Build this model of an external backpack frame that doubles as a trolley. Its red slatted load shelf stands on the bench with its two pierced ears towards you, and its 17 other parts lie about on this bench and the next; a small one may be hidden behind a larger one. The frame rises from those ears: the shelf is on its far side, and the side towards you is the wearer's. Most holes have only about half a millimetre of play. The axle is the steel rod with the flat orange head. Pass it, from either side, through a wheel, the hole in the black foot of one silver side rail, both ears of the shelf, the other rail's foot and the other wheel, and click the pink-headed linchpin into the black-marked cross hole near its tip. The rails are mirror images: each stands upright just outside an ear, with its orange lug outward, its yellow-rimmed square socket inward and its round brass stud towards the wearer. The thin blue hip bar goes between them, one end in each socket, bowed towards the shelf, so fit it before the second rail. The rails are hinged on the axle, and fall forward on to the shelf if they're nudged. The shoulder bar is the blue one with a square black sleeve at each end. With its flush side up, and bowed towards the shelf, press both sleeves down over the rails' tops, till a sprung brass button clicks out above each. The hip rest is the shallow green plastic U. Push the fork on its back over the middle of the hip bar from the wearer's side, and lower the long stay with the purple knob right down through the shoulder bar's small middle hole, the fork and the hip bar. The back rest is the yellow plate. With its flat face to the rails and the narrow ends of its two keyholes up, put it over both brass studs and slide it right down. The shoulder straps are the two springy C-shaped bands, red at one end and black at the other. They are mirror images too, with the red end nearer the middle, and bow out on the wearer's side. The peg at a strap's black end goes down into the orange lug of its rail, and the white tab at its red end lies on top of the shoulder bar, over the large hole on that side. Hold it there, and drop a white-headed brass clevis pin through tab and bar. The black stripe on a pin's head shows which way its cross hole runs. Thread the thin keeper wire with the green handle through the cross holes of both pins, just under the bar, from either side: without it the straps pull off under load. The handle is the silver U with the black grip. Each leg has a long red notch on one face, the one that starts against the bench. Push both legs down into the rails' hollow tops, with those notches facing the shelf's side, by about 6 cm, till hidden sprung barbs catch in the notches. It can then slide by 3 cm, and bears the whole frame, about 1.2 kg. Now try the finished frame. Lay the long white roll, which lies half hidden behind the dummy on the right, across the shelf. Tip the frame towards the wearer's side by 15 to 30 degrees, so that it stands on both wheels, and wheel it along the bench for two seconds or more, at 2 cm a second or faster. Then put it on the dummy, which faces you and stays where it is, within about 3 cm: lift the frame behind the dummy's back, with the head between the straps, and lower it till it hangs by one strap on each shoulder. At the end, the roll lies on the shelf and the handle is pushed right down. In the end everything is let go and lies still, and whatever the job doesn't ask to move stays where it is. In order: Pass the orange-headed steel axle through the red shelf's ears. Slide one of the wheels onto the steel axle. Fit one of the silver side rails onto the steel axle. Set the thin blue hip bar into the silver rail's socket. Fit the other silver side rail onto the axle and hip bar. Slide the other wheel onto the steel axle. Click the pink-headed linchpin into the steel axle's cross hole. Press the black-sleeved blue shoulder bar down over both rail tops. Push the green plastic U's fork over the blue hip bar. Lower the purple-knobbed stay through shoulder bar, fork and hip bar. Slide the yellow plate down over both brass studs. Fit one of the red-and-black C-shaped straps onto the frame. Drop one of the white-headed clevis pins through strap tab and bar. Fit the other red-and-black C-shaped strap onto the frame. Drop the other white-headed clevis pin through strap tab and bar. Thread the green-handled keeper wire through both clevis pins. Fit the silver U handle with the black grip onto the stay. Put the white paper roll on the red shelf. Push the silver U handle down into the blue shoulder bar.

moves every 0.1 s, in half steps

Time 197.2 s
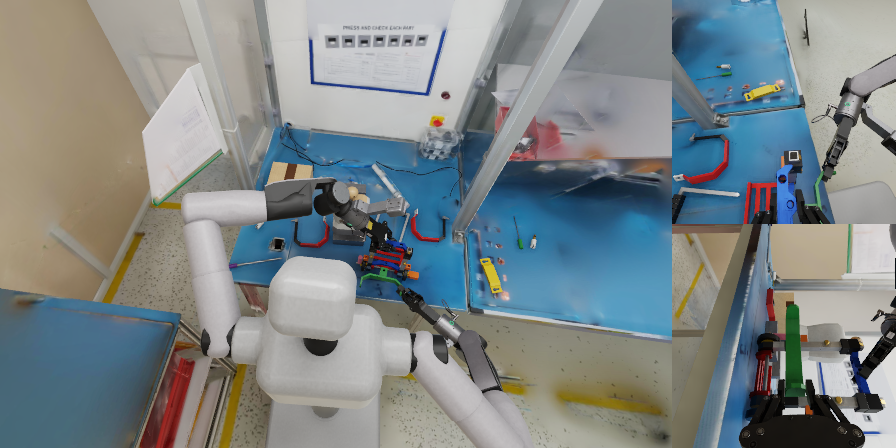C558 R549775362429501570500400501023e595732248 L543745383569571488479503402022e419688372

R503508515e501518510
R502504505e495512502
hold
R502504501
R500504500
R501504498
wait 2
R504502505
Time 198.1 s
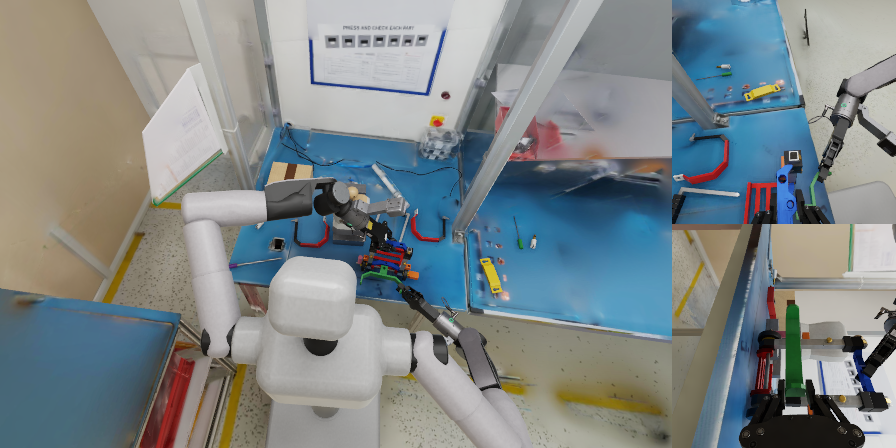C558 R550776364429501570500400501023e595734250 L543745383569571488479503402022e419688372

R510502507502498501490
R508500507
R503500504
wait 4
R501500503
R502500505
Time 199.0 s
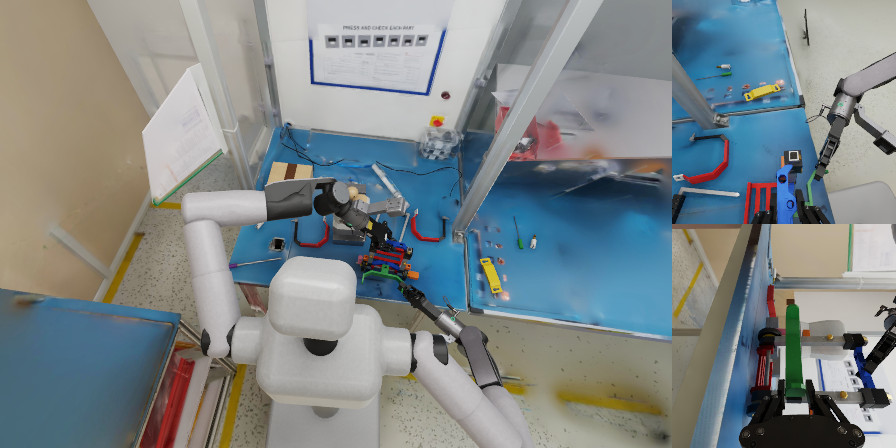C558 R551776365428500569500400501023e596735251 L543745383569571488479503402022e419688372

R502500508
R502500508
R501500507
R502500505
R502500505
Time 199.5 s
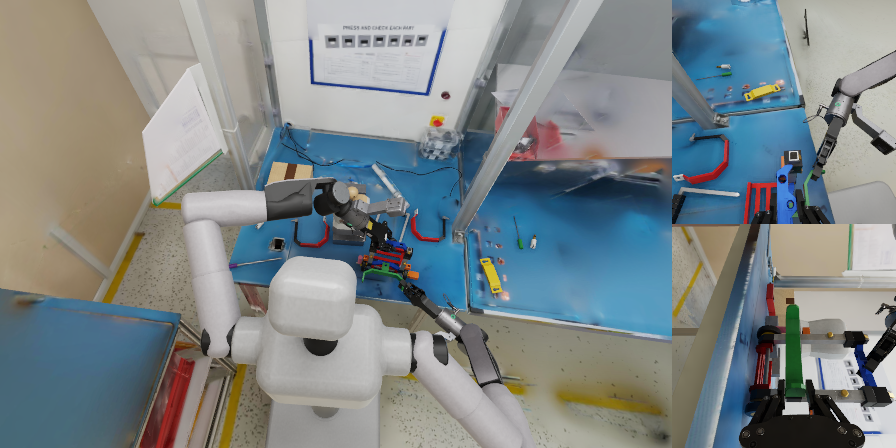C558 R551776367428500569500400500023e597736252 L543745383569571488479503402022e419688372

R501500507
R501500507
R502500505
R502500505
R502500508
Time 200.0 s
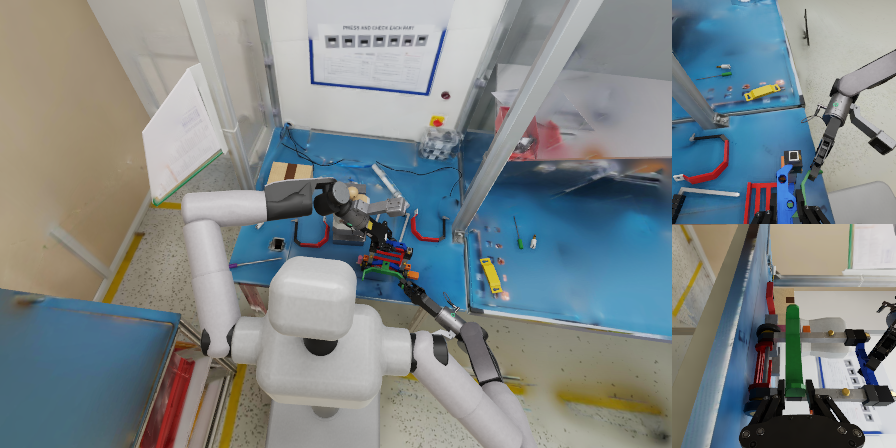C558 R552776368428500569500400501023e598736253 L543745383569571488479503402022e419688372

R502500508
R502500505
hold
hold
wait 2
L498500499500500500514
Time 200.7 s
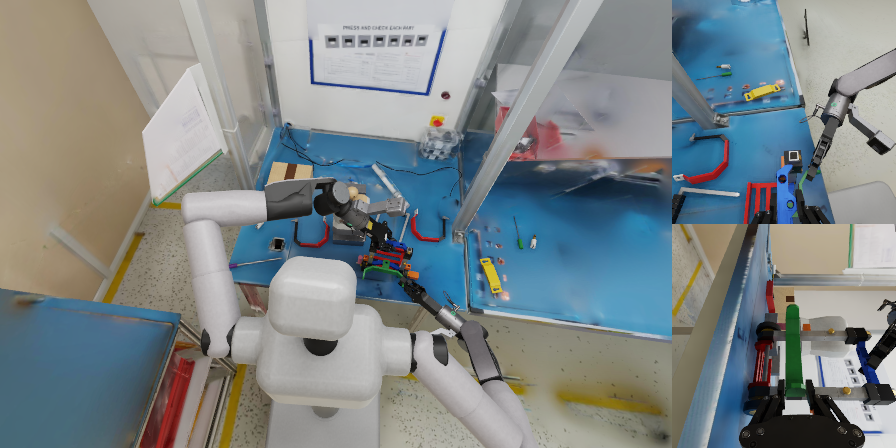C558 R552776369428500569500400500023e598737254 L543745383569571488479503402022e419688372

L498500499500500500509
L500500500500500500507
L504494500
L503494499
L504492497
L505492498
L505492498
L504492497
L504492497
L505492498
L505492498
L504492497
L504492497
L505492498
L505492498
L504492497
L504492497
L505492498
L498484499
L490476501
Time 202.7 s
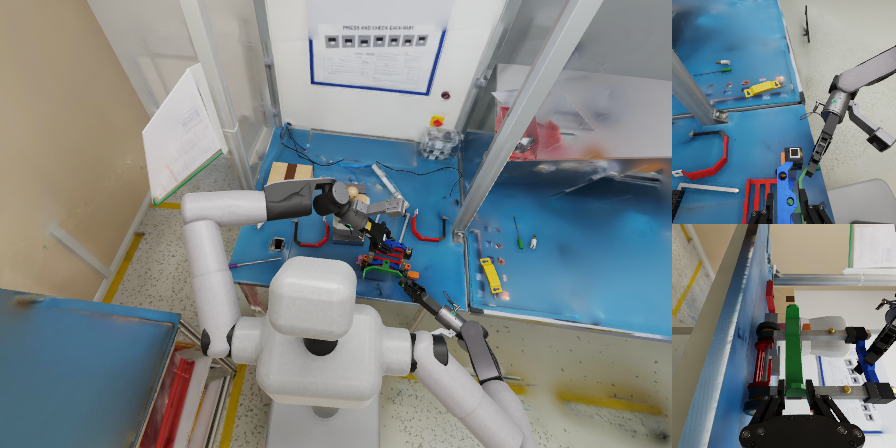C558 R552776369428500569500400501023e598737254 L542746384568572488479502402030e418687371

L479464505
L473456504
L472454505
L471454507
L452464508499498490500
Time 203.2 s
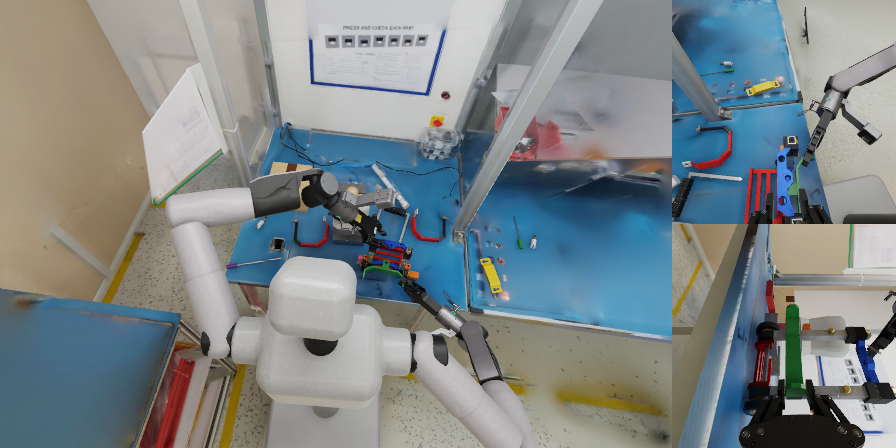C558 R552776369428500569500400501023e598737254 L534738385569572487480502402030e411685368

L433474511497496485500
L440484511496496486500
L456488506497498489500
L482490499499500493500
L496492500
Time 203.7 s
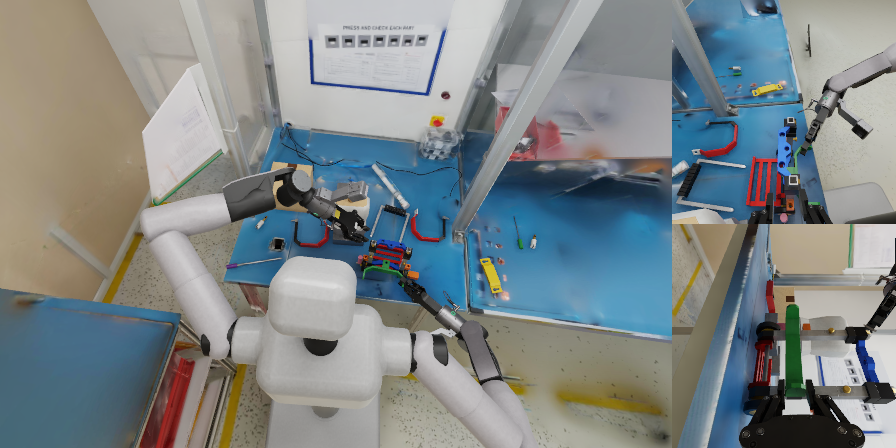C558 R552776369428500569500400501023e598737254 L522736387574566488483501402030e399688362

L504492497
L504492497
L504492497
L504492497
L504490497
L504490497
L503492499
L503492499
L503492499
L503494499
L503492499
L501494498
L501496498
L501496498
L503496499
L503496499
L503496499
L503496499
L503496499
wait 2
Le500500500
L503496499499502497500e499506502
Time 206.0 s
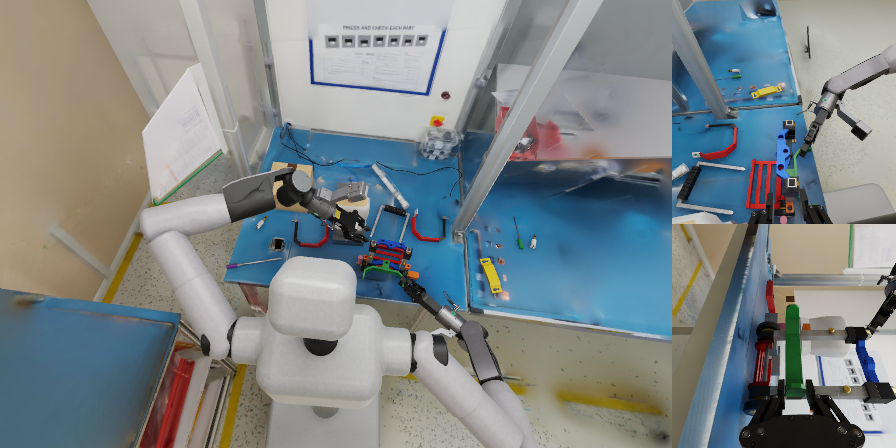C558 R552776369428500569500400501023e598737254 L523735387575565488482502402030e399688362

L505494496498502495500e496516503
L507492495496502491500e495524504
L508488493495502488500e493532505
L508486493494504485500e490540506
L507482495492504482500e488548505
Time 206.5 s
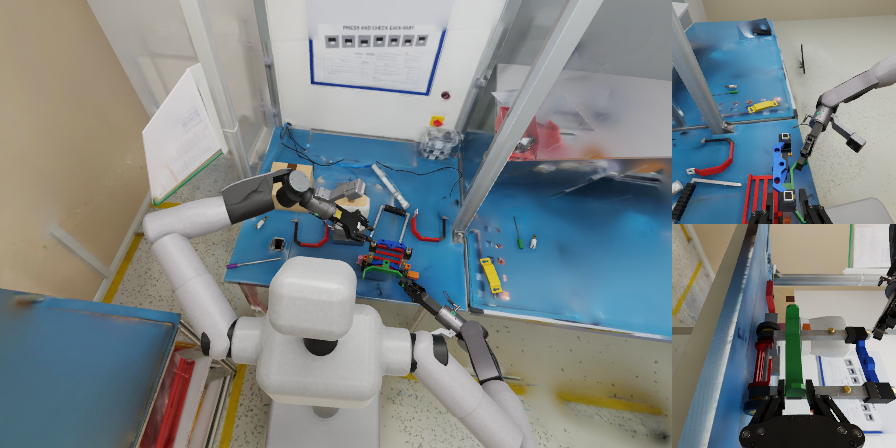C558 R552776369428500569500400501023e598737254 L525732385581557483479500402030e397696363

L505482498490502481500e487554502
L501480503491500479500e487560500
L496478507492500477500e484566496
L490476515491498475500e484572491
L483478523489496474500e483574486
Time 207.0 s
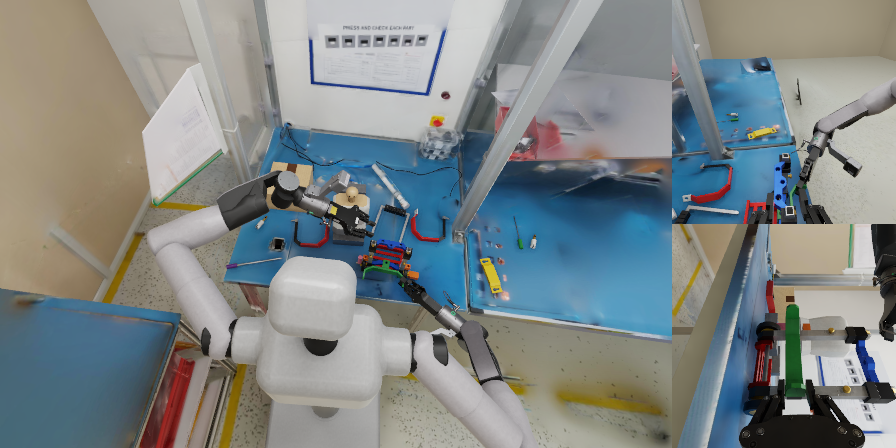C558 R552776369428500569500400501023e598737254 L525725386590538479478497402030e394711362

L473482529489494474500e481576481
L465488536491492475500e479578472
L455494542490488476500e478576465
L446502546492484477500e476574455
L434512551494482478500e474572447
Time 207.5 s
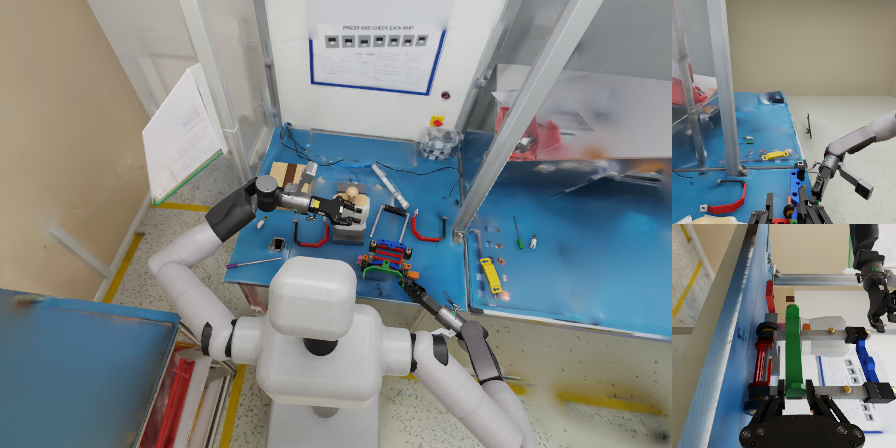C558 R552776369428500569500400501023e598737254 L515722396598516486486495401030e388730354

L422522551493482480500e475568441
L412532553492478485500e474562434
L404544551492476489500e473554428
L398554545495476493500e473546424
L391564541495476497500e475536420
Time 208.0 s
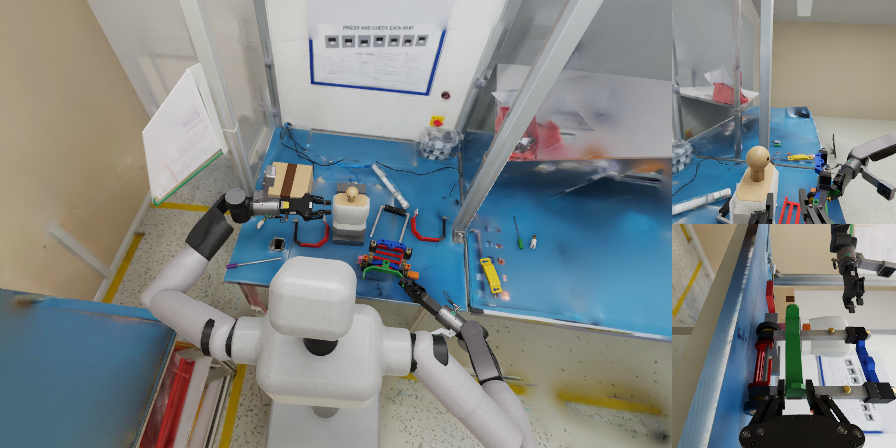C558 R552776369428500569500400501023e598737254 L495729407600504502502493400030e383743340

L386570534496474500500e474526418
L383576523497474505500e473518415
L381582511496478512500e474508418
L383580503495480513500e477498421
L382580495496480516500e476488423
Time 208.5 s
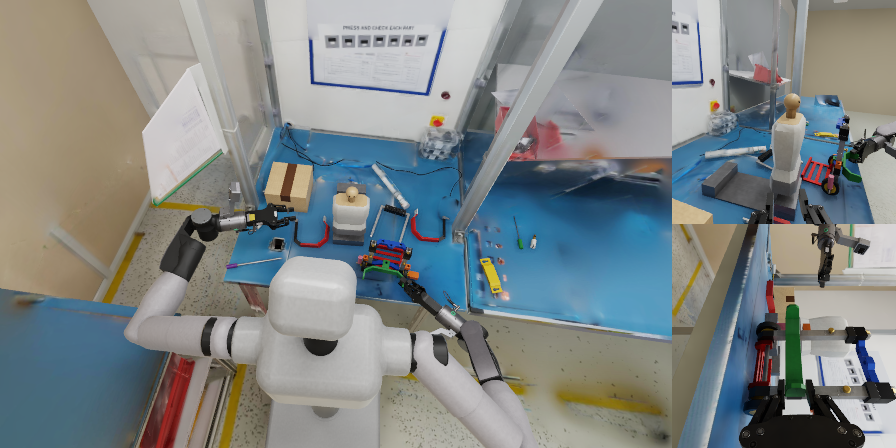C558 R552776369428500569500400501024e598737254 L466747412597510522523492403030e377747320

L387578487498482521500e478480427
L392574478497486523500e479474434
L397568472496490525500e480468439
L403566466495492527500e481462447
L409558462496496528500e482458454
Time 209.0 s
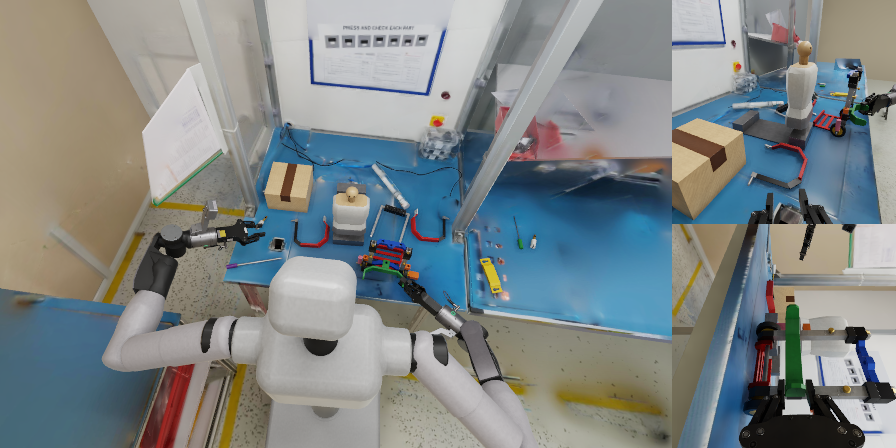C558 R552776369428500569500400501024e598737254 L437765406589531533535497406030e371739303

L414554461495498529500e484456462
L422548460494500528500e488456468
L432542458495504527500e488456475
L439536462496506525500e489458483
L445532463494506524500e491458488
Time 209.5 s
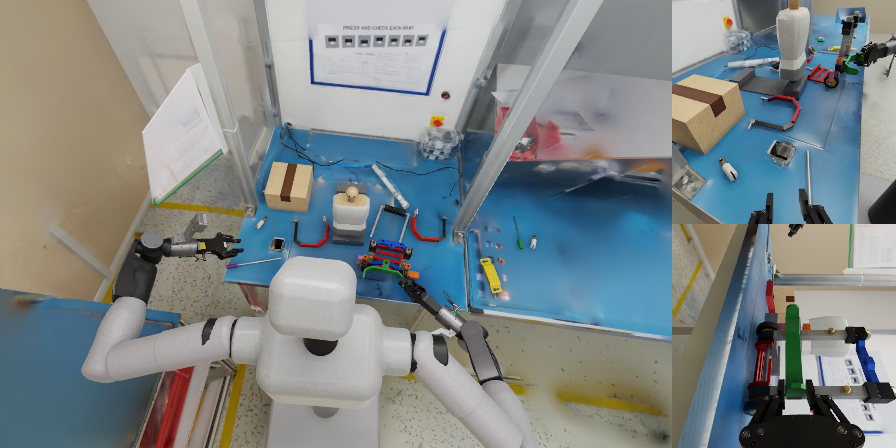C558 R552776369428500569500400501024e598737254 L421774397581550530534503406030e368730296

L451530464492508523500e492460493
L459526466492510523500e492464498
L463522471494510519500e493468501
L470518475495510518500e495472502
L472518476495510518500e495474504
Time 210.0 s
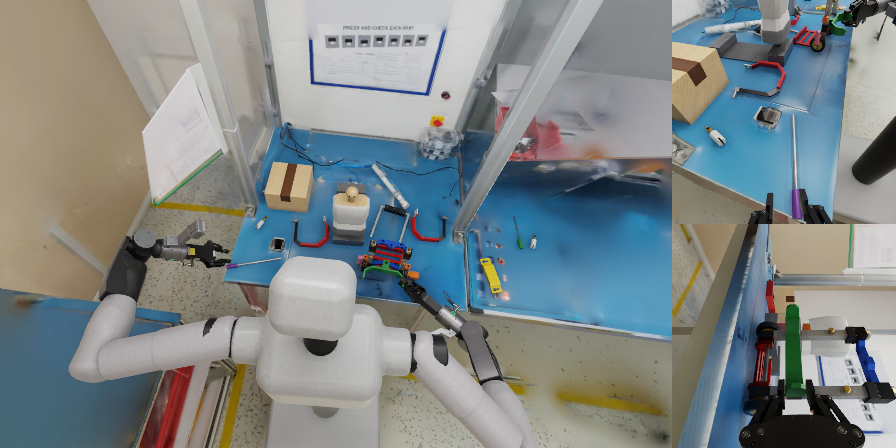C558 R552776369428500569500400501024e598737254 L410780390572566521525504403030e367721296

L479514480495510513500e497478505
L483512482494508511500e497482505
L485510485497508510500e497484505
L491508488498506508500e498488504
L494508490497504505500e498492504
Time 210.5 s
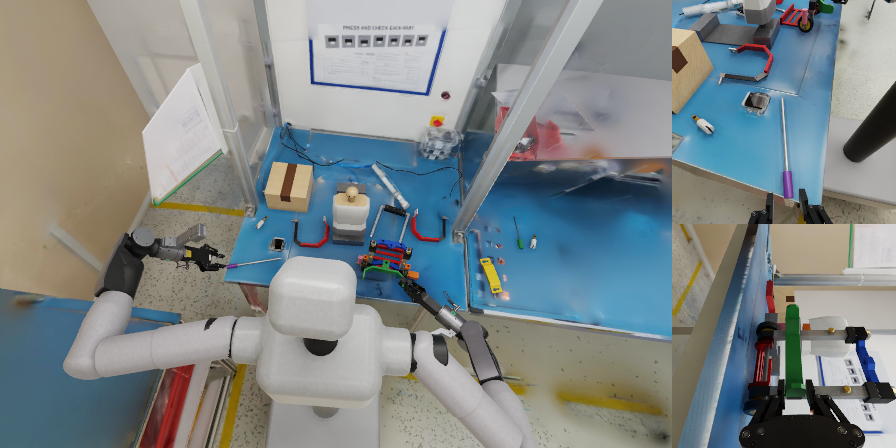C558 R552776369428500569500400501024e598737254 L406782386567572516519503402030e366717296

L497506494e500496504
L499504497e500498504
hold
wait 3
L507508499
L515516501
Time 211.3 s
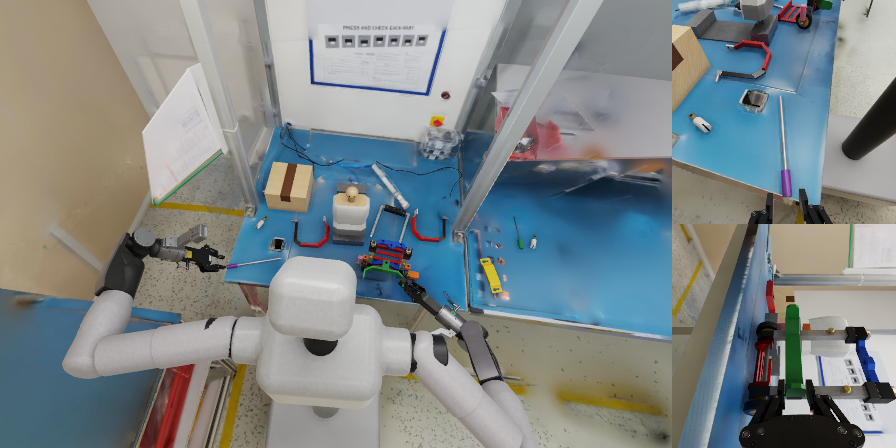C558 R552776369428500569500400501024e598737254 L407784386567573515518503402030e366716297

L522522501499502502500
L526526503
L524524502
L521522500
L518516501
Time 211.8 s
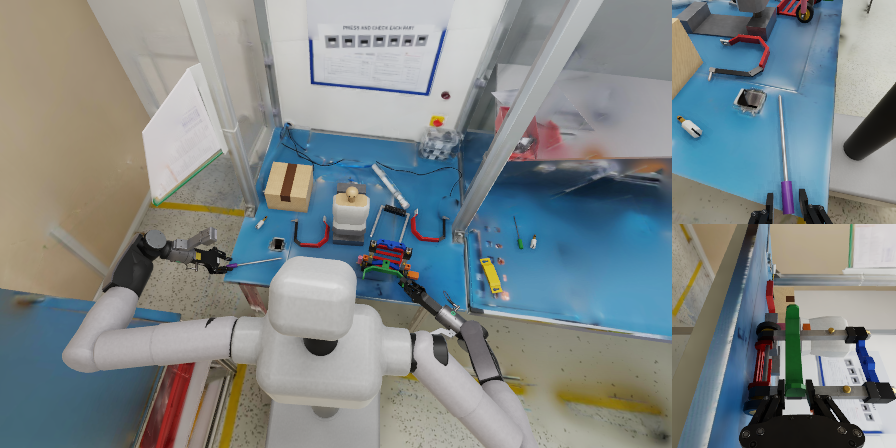C558 R552776369428500569500400501024e598737254 L411789387566574514518503402030e365715300

L516512500
L510506499
L505502498
L503500499500500500470
L502500501500500500470
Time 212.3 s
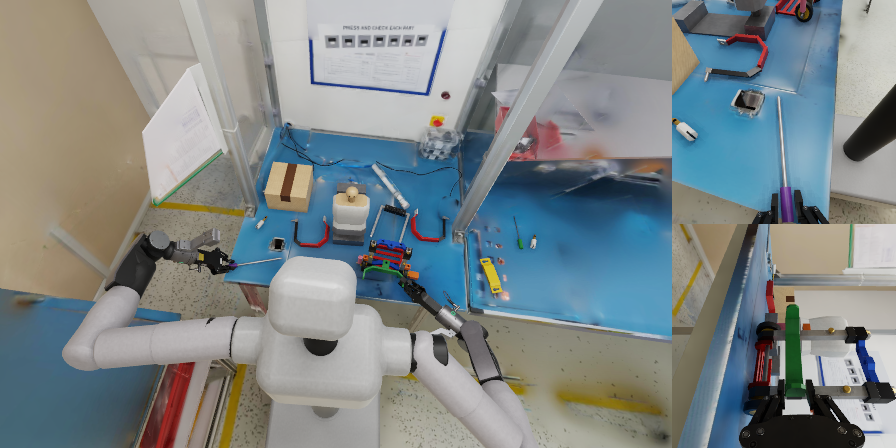C558 R552776369428500569500400501024e598737254 L413790387566574514517503402019e365715301

L500500500500500500482
L500500500500500500488
L500502500500500500488
L500502500500500500488
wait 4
L500490500
L500478500
L499458502
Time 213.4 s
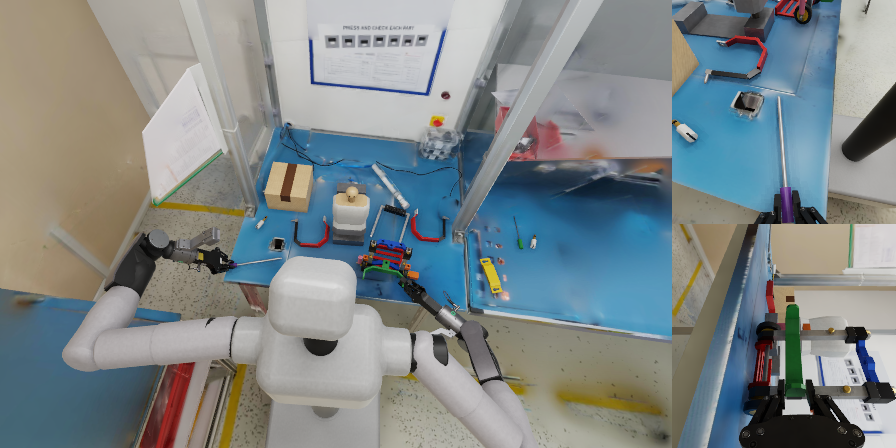C558 R552776369428500569500400501024e598737254 L413788386566574513517502401013e365715300

L501444503
L500450504
L500462504
L501480503
L501490503
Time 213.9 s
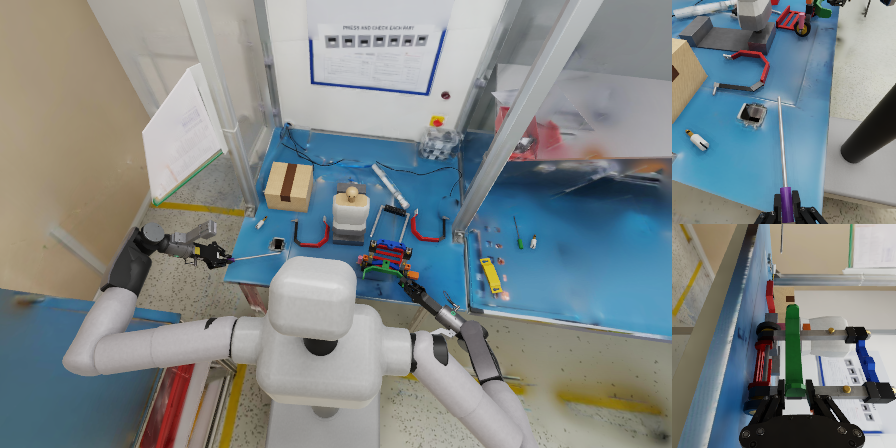C558 R552776369428500569500400501024e598737254 L413780387566574513517502402013e366716298

L500496500
hold
hold
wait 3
L501500503e500502500
L506502510508502502490e500506500
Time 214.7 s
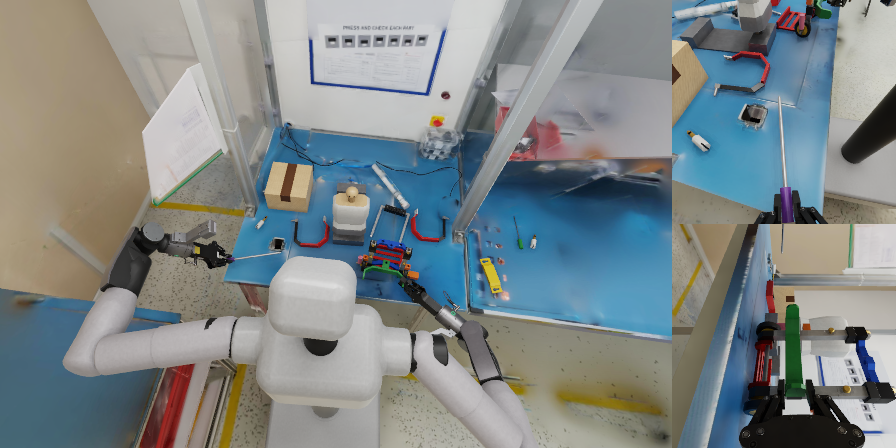C558 R552776369428500569500400501024e598737254 L413779387566574514517503402013e366716298

L513504518517506502490e501510498
L521502528526512503490e502518501
L531498535533514502490e504524502
L546488541540518501490e504528502
L561482542544522499490e505532507
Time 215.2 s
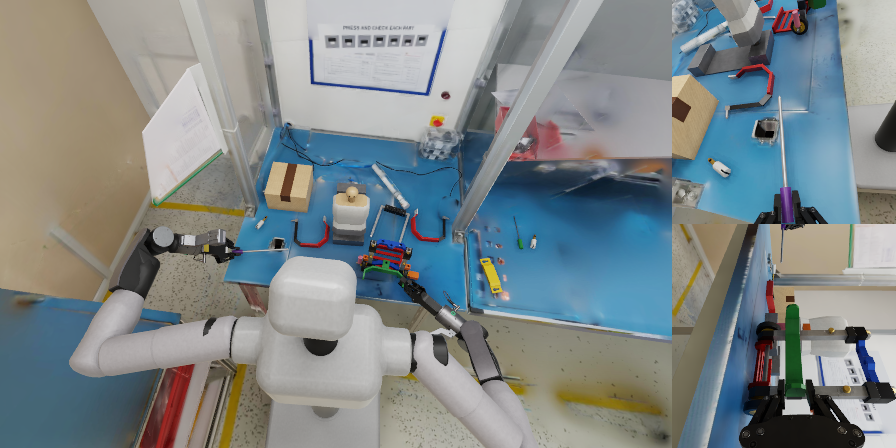C558 R552776369428500569500400501024e598737254 L420779396566570526504532405013e366722298

L577470542548524496490e505534512
L589458537550528495490e505536516
L604448527551532494490e506536522
L611440517550534488490e508534527
L614434503548536487490e508530532
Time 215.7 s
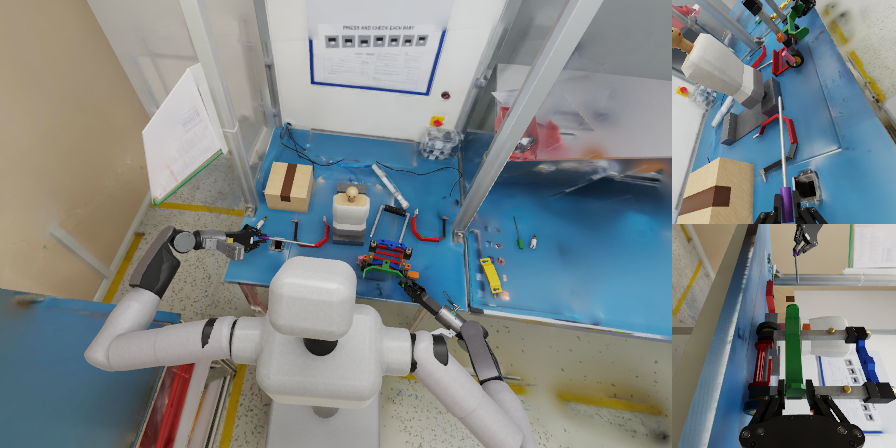C558 R552776369428500569500400501024e598737254 L444768403578552535485570430013e368730303

L609434491545536488490e507526533
L604434479539536487490e507522533
L590442472533532489490e508516532
L573452471528528490490e506512526
L553466474520522493490e505508521
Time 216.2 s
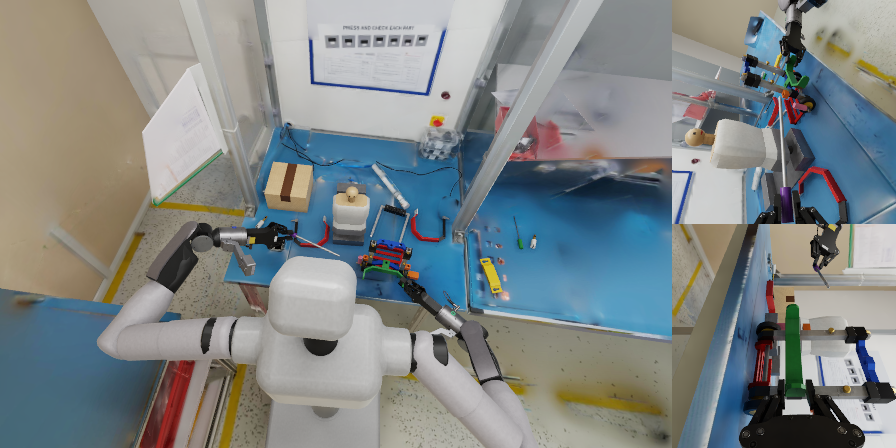C558 R552776369428500569500400501024e598737254 L465756398590536525477588458013e370735310

L532478483511512497490e502504513
L514490491504504497490e502502505
L504498497
hold
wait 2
L501498503e501502503
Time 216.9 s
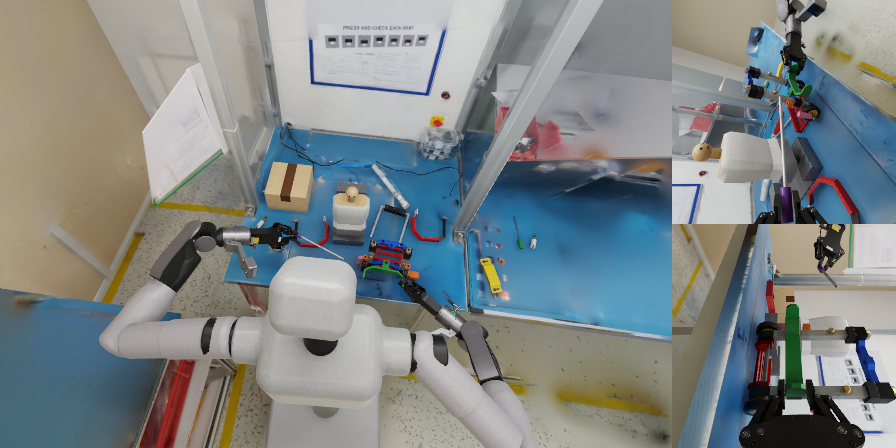C558 R552776369428500569500400501024e598737254 L469753396592533522477590464013e370736312

L503492511505500498490e503506506
L506482523514498496490e505512512
L509470534519498494490e509518516
L513458543523498492490e514524525
L520446552529498488490e516526534
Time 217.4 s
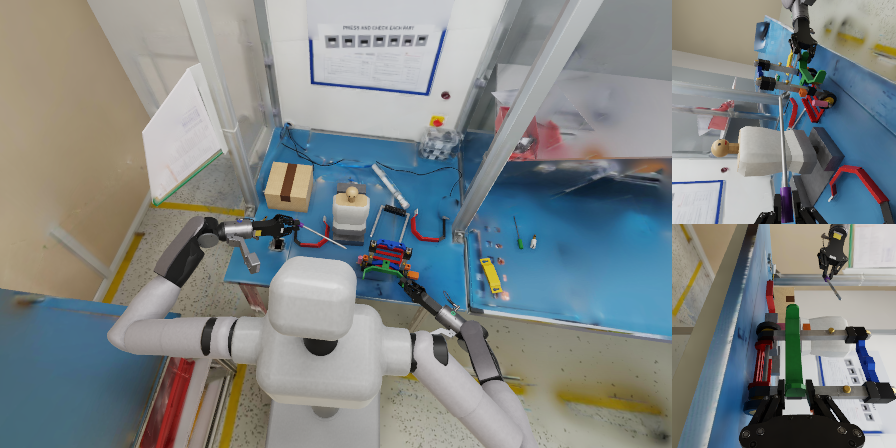C558 R552776369428500569500400501024e598737254 L472746403593525528481596478013e372740316

L526436553534498487490e521526541
L534426550539502487490e523526549
L544414544542506486490e528524561
L554404538543508487490e534518571
L564398528547512489490e538510577
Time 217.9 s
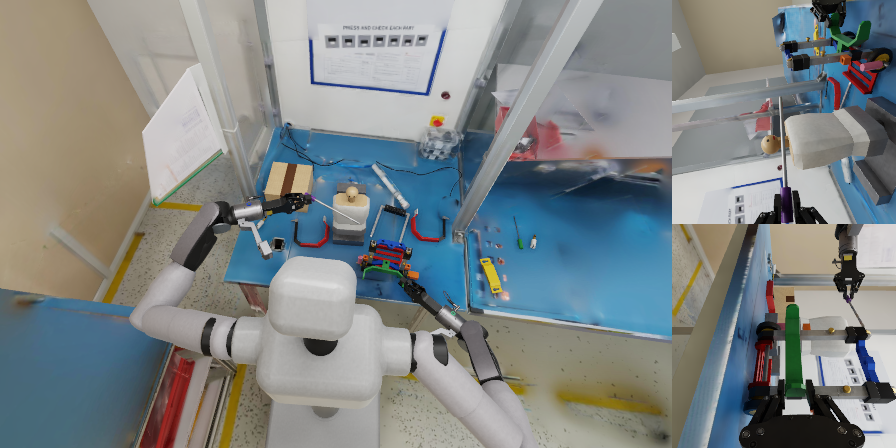C558 R552776369428500569500400501024e598737254 L482727415595504530492599514013e379745330

L575392513551516489490e542498586
L585390498554520493490e545486593
L594392482554526497490e551472596
L600396466555528500490e554456597
L604406451556530505490e554442593
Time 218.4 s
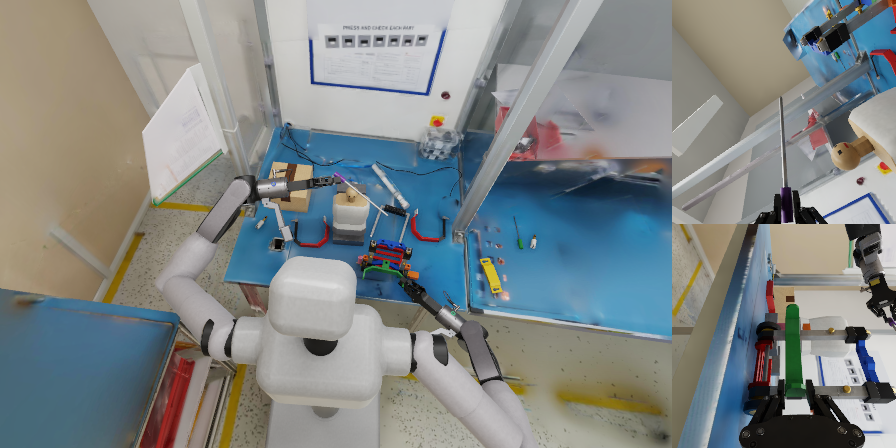C558 R552776369428500569500400501024e598737254 L505702411599491508503580560013e391739352

L605418436558532511490e557426588
L600432429558534515490e559414580
L594450423557534521490e560404569
L586468426554530527490e558396556
L575482429552528530490e557390542
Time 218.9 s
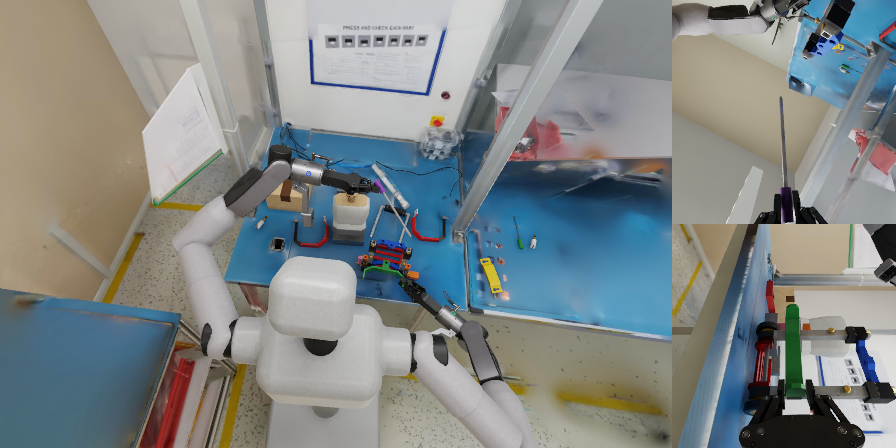C558 R552776369428500569500400501024e598737254 L528691393597513479514544589013e406717369

L564496437551526532490e555388529
L553504449548522533490e554390518
L540510460545518535490e549396506
L527512471541514534490e545402497
L519512481537510532490e540412490
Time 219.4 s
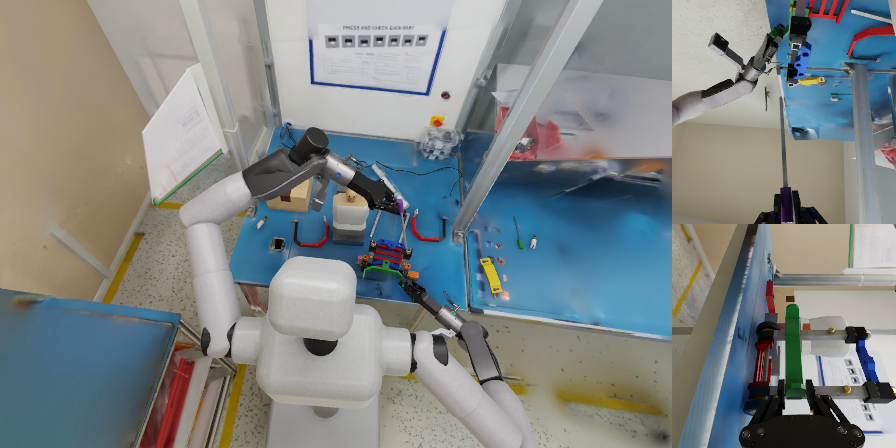C558 R552776369428500569500400501024e598737254 L539694382583550475522512597013e418692373

L511512492534506530490e535422485
L506508497527502526490e530434482
L502506501523500521490e523448483
L499504502516500516490e517464486
L499500502510500507490e509478491
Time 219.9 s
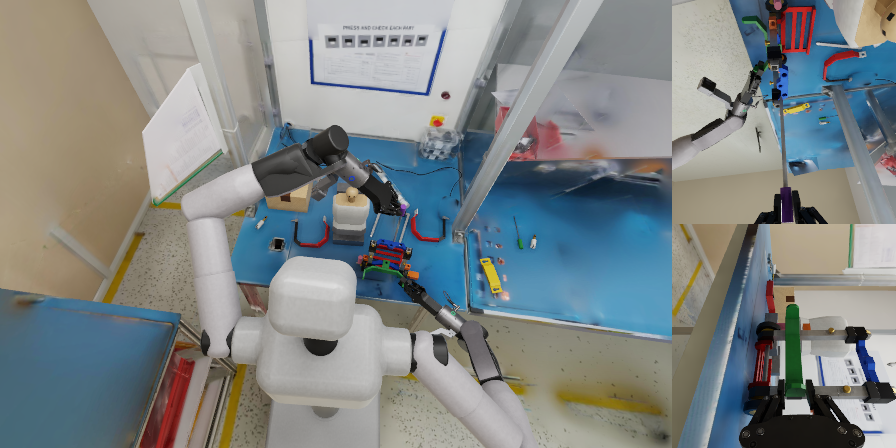C558 R552776369428500569500400501024e598737254 L540696382571569486523496597013e425679369

Le502492496
hold
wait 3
L500506500
L500514500
L500518500
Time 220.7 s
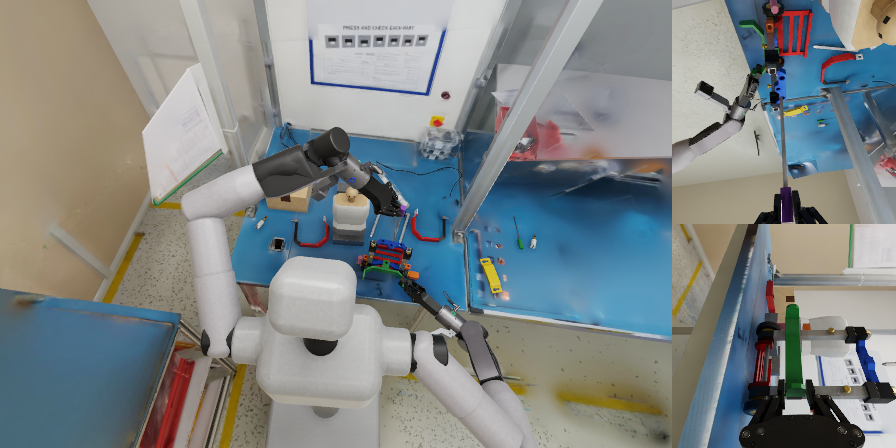C558 R552776369428500569500400501024e598737254 L540698382571570487523495597013e425679369

L500518500e491494495
L498510499e492490493
L495504504
hold
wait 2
L499504502497500501490
